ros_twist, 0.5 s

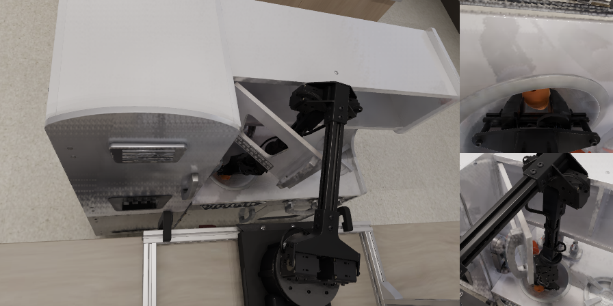R 283 -7 -34, 28 27 -92, -15 96 24, 30. Camera -10 250 729, 40 -31 -86, -9 -95 30

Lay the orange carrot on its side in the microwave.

twist: {linear: {x: -0.033, y: -0.031, z: 0.119}, angular: {x: 0.03, y: -0.07, z: 0.03}}
gripper: {position: 0.000}
